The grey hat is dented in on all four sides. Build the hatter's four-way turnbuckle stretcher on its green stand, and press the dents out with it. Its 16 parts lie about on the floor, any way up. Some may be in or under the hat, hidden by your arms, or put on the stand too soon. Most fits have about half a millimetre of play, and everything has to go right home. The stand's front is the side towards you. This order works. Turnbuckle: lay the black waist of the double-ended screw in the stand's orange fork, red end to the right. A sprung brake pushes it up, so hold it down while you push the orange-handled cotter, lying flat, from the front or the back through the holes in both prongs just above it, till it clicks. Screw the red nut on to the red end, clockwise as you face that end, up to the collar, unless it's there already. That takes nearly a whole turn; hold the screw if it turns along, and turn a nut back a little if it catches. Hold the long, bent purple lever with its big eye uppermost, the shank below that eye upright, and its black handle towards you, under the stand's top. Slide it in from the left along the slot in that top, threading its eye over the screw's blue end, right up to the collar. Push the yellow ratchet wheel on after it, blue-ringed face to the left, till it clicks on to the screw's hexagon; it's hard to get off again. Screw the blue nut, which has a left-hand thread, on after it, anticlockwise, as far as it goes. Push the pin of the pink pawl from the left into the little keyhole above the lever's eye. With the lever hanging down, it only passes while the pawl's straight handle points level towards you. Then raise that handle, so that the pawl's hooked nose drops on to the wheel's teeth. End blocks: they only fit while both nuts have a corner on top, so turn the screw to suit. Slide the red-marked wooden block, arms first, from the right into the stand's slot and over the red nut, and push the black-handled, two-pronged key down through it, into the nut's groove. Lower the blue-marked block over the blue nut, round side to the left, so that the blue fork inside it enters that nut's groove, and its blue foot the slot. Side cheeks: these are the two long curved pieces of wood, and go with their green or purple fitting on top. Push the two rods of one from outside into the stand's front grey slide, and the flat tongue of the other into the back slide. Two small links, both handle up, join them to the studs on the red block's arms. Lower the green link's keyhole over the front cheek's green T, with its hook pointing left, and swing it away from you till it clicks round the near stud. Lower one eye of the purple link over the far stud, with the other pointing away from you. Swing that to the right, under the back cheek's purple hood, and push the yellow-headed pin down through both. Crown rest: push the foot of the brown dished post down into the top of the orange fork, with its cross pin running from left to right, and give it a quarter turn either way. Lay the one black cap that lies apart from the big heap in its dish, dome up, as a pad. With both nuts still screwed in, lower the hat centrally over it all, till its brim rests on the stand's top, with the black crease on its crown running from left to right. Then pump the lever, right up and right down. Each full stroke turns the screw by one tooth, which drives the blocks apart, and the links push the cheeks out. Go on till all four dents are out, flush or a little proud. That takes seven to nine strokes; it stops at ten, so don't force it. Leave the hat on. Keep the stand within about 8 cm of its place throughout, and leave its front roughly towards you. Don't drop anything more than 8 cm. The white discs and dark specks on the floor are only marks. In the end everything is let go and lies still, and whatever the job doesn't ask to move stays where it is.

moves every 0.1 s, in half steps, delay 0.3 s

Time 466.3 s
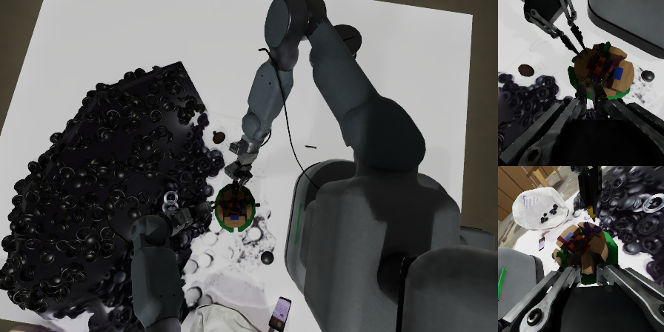C583 R484746254472557423427540556015e527626353 L469741245553581524542500409009e462626162

L501514502
L497510499
hold
hold
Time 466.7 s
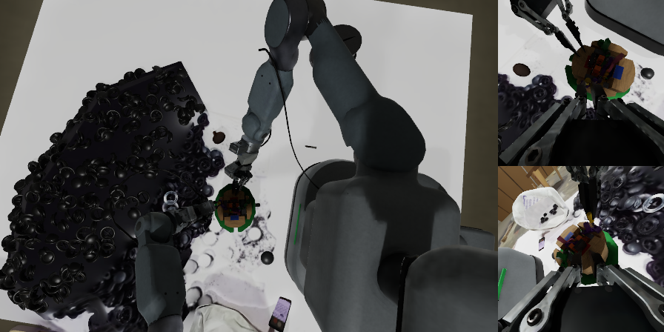C583 R484746254472557423427540556015e527626353 L470744245552583522540499408009e462628162

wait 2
L501498502
hold
L501502502
L501506502
L501510502
L500510500e505520492
L501506497e504516491
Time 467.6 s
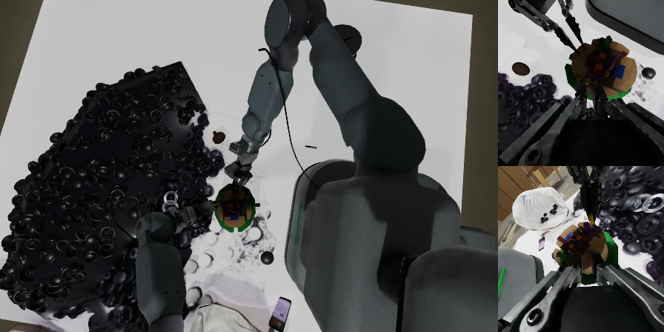C583 R484746254472557423427540556015e527626353 L469745245552583522540499408009e462630162

hold
hold
hold
L502504499
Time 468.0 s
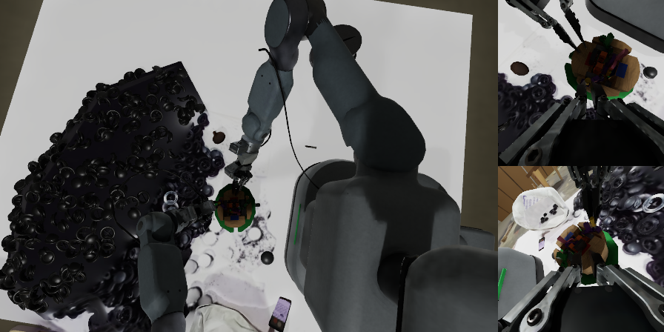C583 R484746254472557423427540556015e527626353 L469746245552583522540499408009e462632162

L503510501
L500514500
L500514500
L502508499
L502504499e503508493
Le503508493
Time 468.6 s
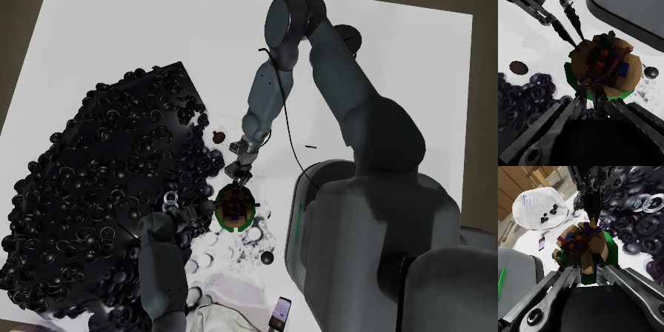C583 R484746254472557423427540556015e527626353 L469748245552583522540499409009e463633162

hold
hold
hold
hold
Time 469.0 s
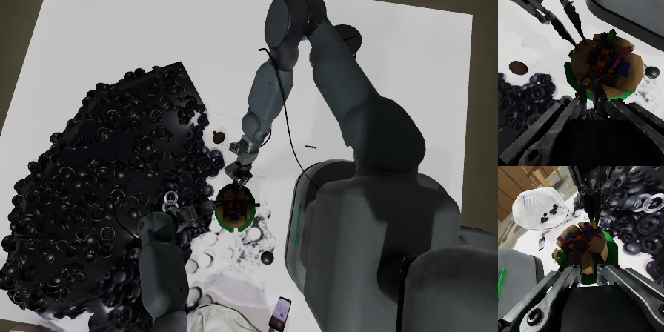C583 R484746254472557423427540556015e527626353 L469748245552583522540499408009e463634162

hold
hold
L502502499501500502514
L502502499501500502508
L502502499500500500505
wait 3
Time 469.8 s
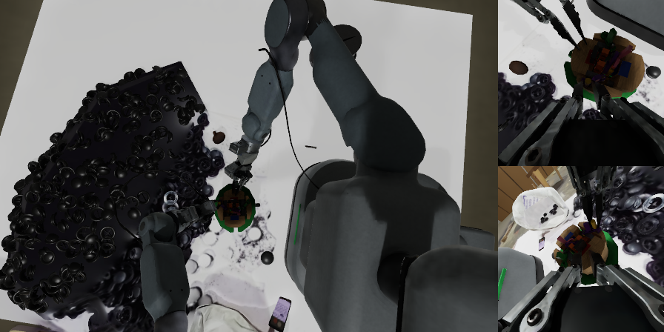C583 R484746254472557423427540556015e527625353 L469749245551583523540500409017e463635162

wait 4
R496510519511488502500
R490520537521476508500
R479522549525474510540
R482522550527474509540
R483522551525472510540
R482520550524472508540
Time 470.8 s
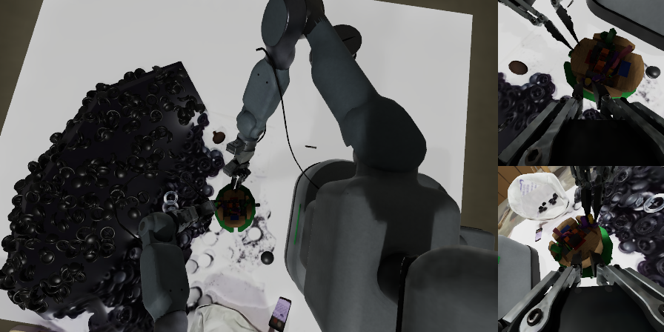C583 R484749258479564426420533551021e525623352 L469749245552583522540500409017e463635162

R484524553526472507533e482486490
R482522550525472510519e482488490
R479522549525474510506
R481522548525474510500
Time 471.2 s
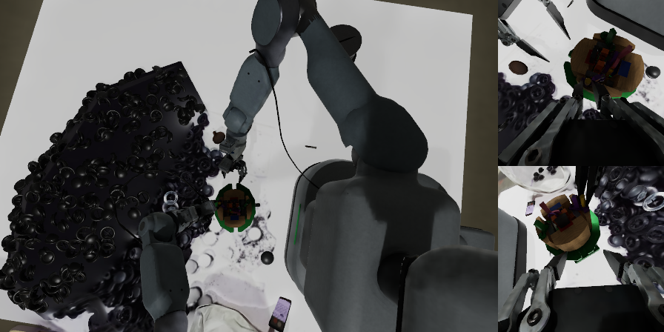C583 R481754268490576436409519537076e519618350 L469749245552583522540500409017e463635162

R484522550524472508500
R484522550526472507500
R483522551527474509500
R482522550525474510500e480494484
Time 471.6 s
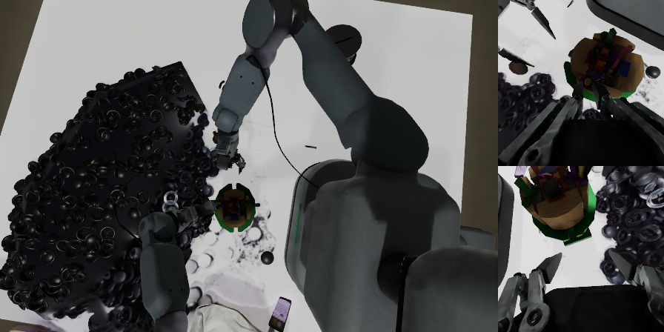C583 R478759278496586449402507520089e514615347 L469749245552583522540500409017e463635162

R484522550524472508500e480498484
R484520546524472508500
R485522547524472508500
R484522550525474510500
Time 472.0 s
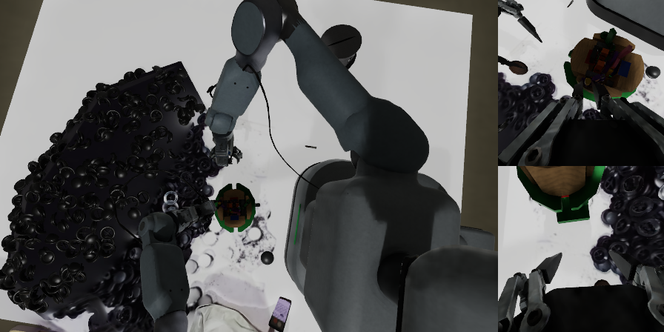C583 R475764288499594466400499500089e509613342 L469749245552583522540500409017e463635162

R483522551527474509500
R486522549524472508500
R483522548524472508500
R485522552527474509500
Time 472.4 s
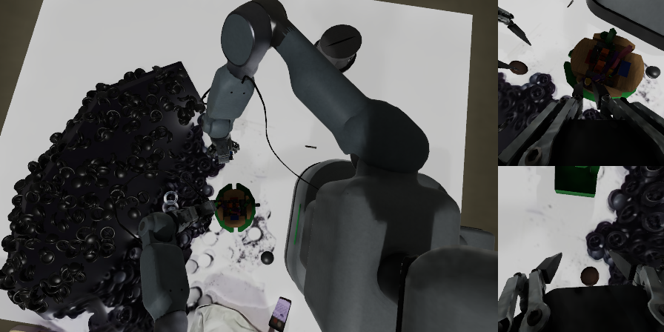C583 R472768298498599483402494479089e503612337 L469749245552583522540500409017e463635162

R487522546524472508500e481512477
R492524548524472508500e483516480
R498516530515486505500
R497514521511488502500
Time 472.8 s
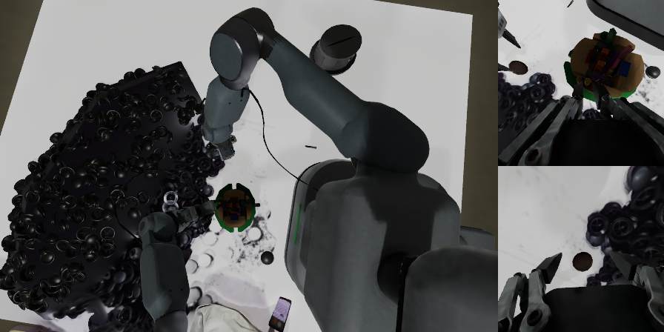C583 R468772308493600501410494458089e497613331 L469749245552583522540500409017e463635162

R490514530515484505500
R493514530515484505500
R500510519509490504500
R499510513506494501500
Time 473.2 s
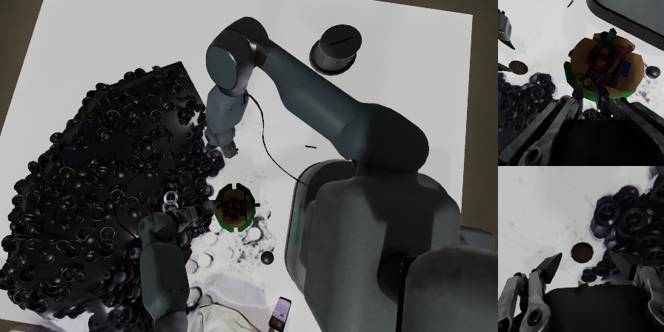C583 R466776315488599511416496445089e495615327 L469749245552583522540500409017e463635162

R498514511504494500500
R496514509506494501500
R499512510
R498512508503496501500
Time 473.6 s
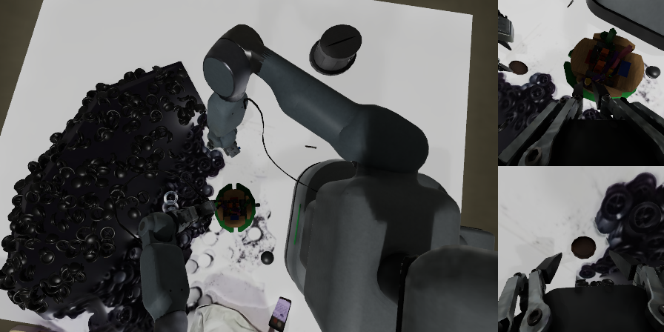C583 R465778318485597517421498439089e493617325 L469749245552583522540500409017e463635162

R498510511
R497510507503496501500
R499508506
R501504502
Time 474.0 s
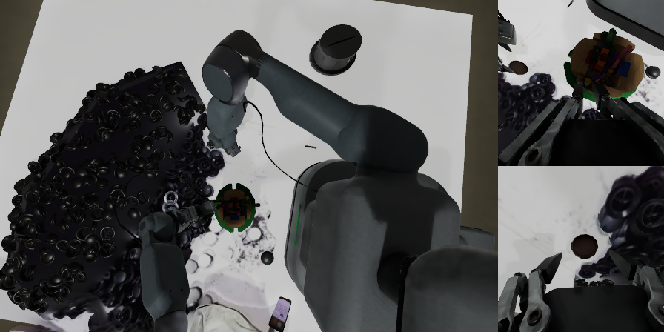C583 R464780320484597519422499437089e492619323 L469749245552583522540500409017e463635162

hold
hold
hold
R496516505501500502489
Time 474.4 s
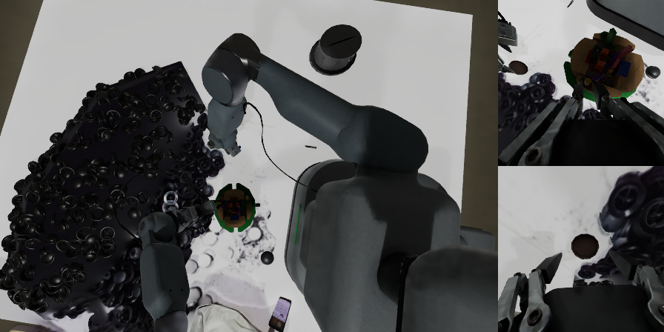C583 R464781321483597520423500436089e491620322 L469749245552583522540500409017e463635162

R494530506501502502489
R495524503501502502492
R491520501
R492520503
R495520503
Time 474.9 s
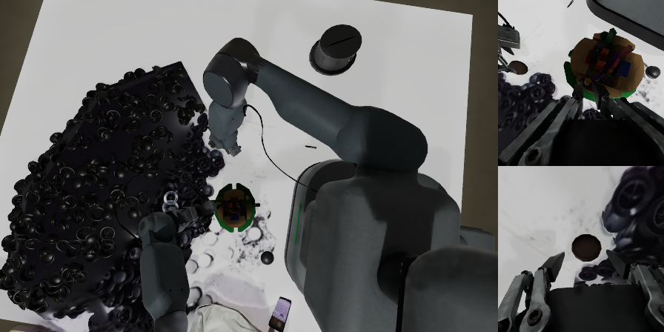C583 R464784322483596520423500436079e491623322 L469749245552583522540500409017e463635162

R494516502
R494510499
R496508498
R497510499
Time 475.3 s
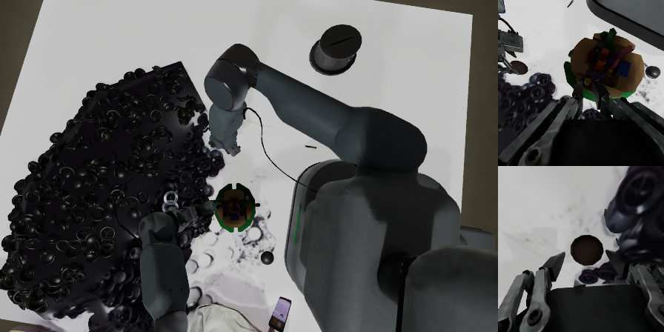C583 R463788323482596521423500436078e491627321 L469749245552583522540500409017e463635162

R496514500
R496514500
R497508499
R498504497500500500460
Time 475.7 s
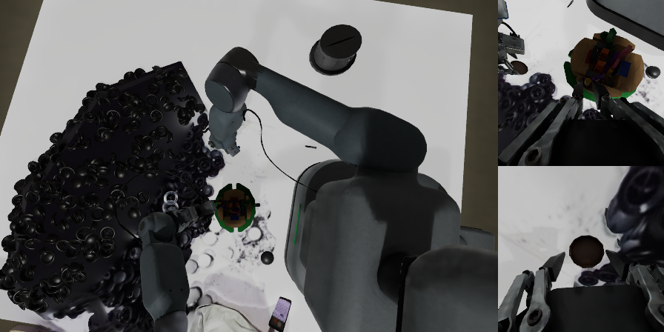C583 R462790323482596521423500436078e491629320 L469749245552583522540500409017e463635162

R498502497500500500460
R498500497500500500460
R499500498500500500460
R499500498500500500460
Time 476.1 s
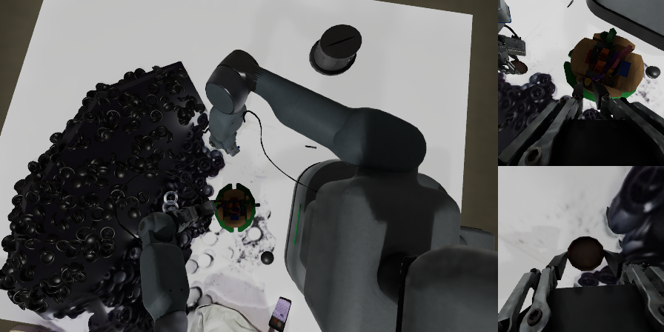C583 R462792323482596521423500436067e491631320 L469749245552583522540500409017e463635162

R501500497500500500460
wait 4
L486476492503500501500
L473454487507502503500
L474462486520502509500
L494484490531504511500
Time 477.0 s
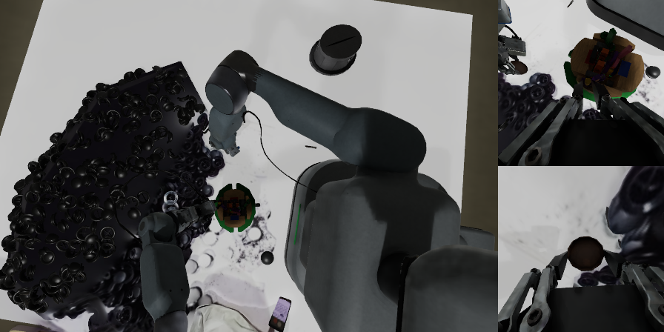C583 R462792323482596521423500436067e491631320 L469748245552583522540500408017e463634160

L512500485532504510500
L515500490534504512500e530522420
L515500490534506512500e533530422
L515500493534504509500
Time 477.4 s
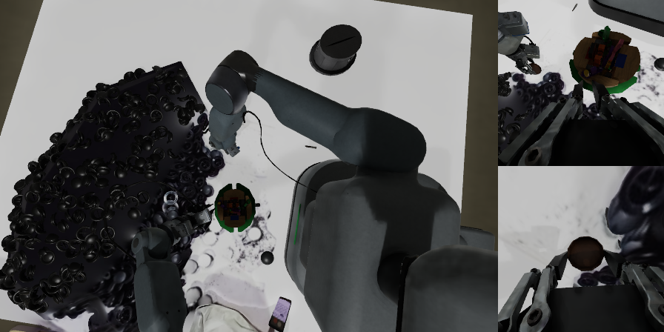C583 R462792323482596521423500436067e491631320 L464743242546582535538517409017e465631150

L512500493534504509500
L511502488534504512500
L511502491534504512500
L512502490534504509500
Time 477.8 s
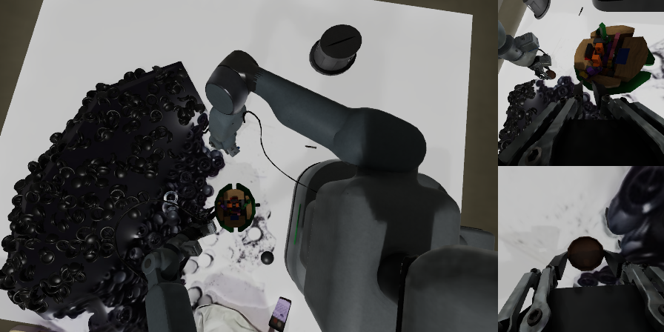C583 R462792323482596521423500436067e491631320 L466743240540575553532543415017e471636135

L508502490534502509500
L503506486534500512500
L503506486534502512500
L505508482531504511500e498498501
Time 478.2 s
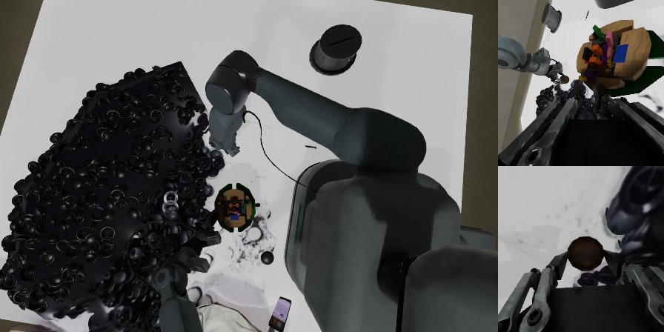C583 R462792323482596521423500436067e491631320 L468743239537562569524565428017e478641126

L502514477527504513500
L503510482531502511500
L501510483531502511500
L498510485532502513500e496526524
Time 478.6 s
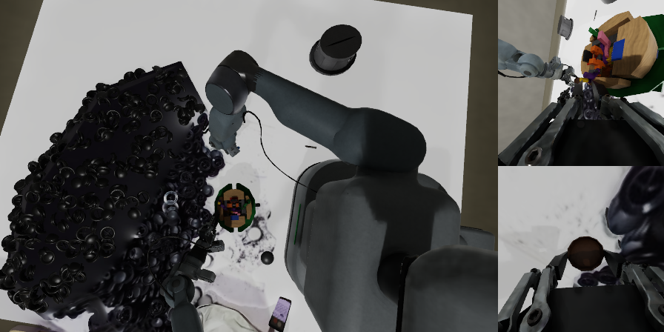C583 R462792323482596521423500436067e491631320 L469743237534546582515584447017e481644123

L499510487534502512500e491526534
L505516478529504512500
L502518477529502512500
L503514482529502512500
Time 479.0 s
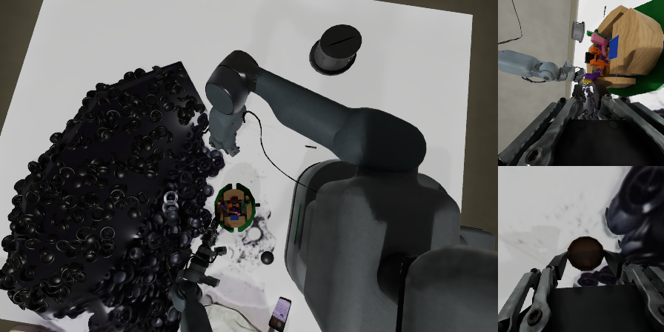C583 R462792323482596521423500436067e491631320 L469743235532526591506595471017e483651125

L500514488516502506500
L496514490
L495504496
hold
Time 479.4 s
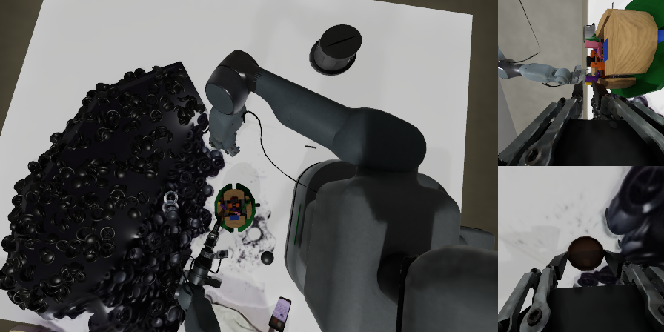C583 R462792323482596521423500436067e491631320 L471744232534508594498600492017e484660132

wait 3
R501468497
R501434494499500498490
R505428473492496491490
R513440449488492484490
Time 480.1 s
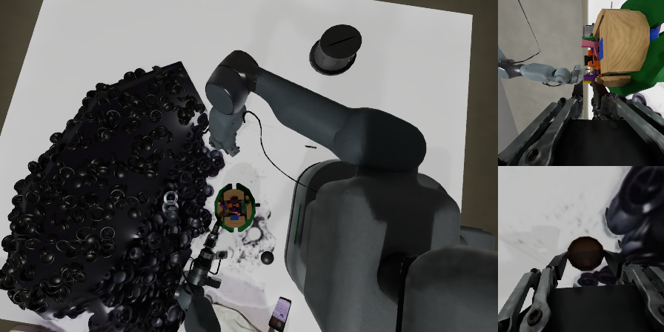C583 R462792323482596521423500436067e491631320 L470745232533508594497600492017e484661134

R515450441487492482490
R512454440485492484490e503458505
R510456441486492485490e505464508
R511456443486492485490
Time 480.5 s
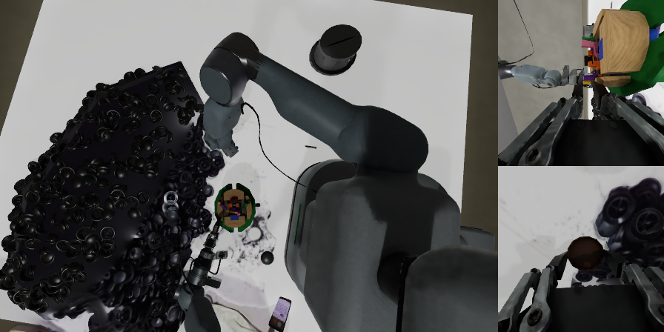C583 R465778316490598515425502434067e491617322 L470745232534508594497600492017e484661134

R512456440486492485490
R511456443488492484490
R512456440488492484490
R508456441486492485490
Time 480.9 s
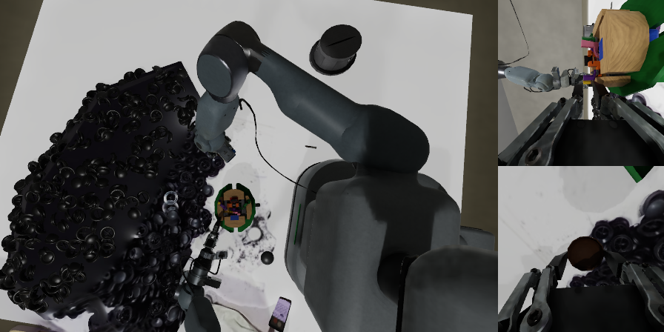C583 R468770304502600504429504429067e491610322 L470745232534508594497600492017e484661134

R510456441486492485490e504486502
R509458442486492485490e504490502
R508458441485494484490
R507456444488494484490
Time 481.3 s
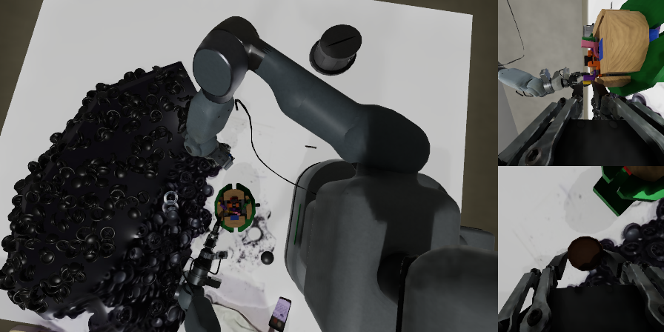C583 R472761291514599495434506425067e490605320 L470745232534508594497600492017e484661134

R504456446487492487490
R507458444486492485490
R508458445486492485490
R505458445487492487490e499508498
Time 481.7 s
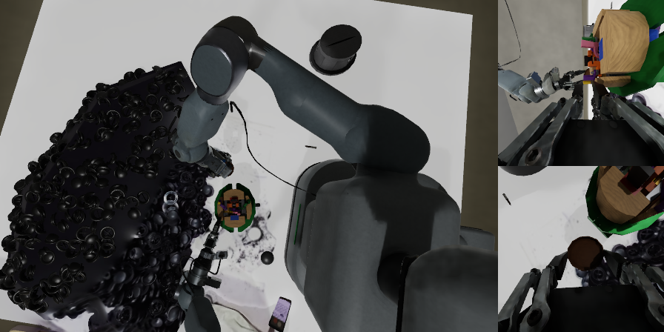C583 R476752279527595486439506421067e490603319 L470745232534508594497600492017e484661134

R505458445489492486490e499514503
R508458441486494485490
R509460440485494484490
R510460444486492485490
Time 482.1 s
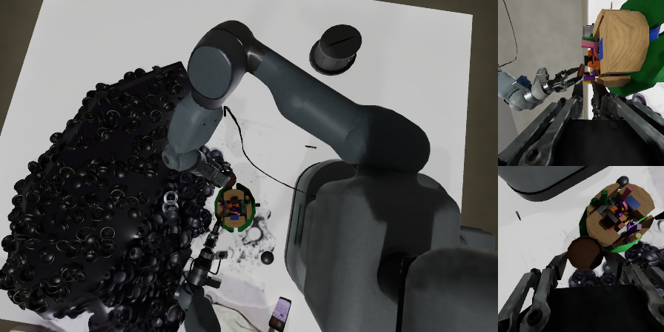C583 R479744267540589479445505417067e489603317 L470745232534508594497600492017e484661134

R508462445486492485490e499534503
R510460444486492485490e502544511
R509462440485494484490
R508462438485494484490
